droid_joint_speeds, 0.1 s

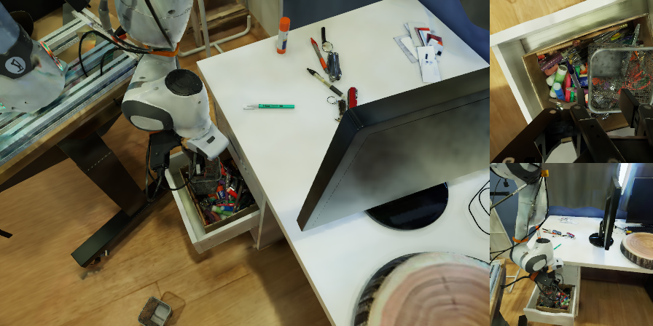R joints 35 60 -5 -136 -2 196 -12, 172 -325 -143, -5 -2 -100, 67 74 -5, 40. Camera -42 -685 662, 34 31 -89, 66 -75 0

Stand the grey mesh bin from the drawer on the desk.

[-0.01, -0.01, 0.00, -0.01, 0.00, 0.00, 0.00, 0.55]
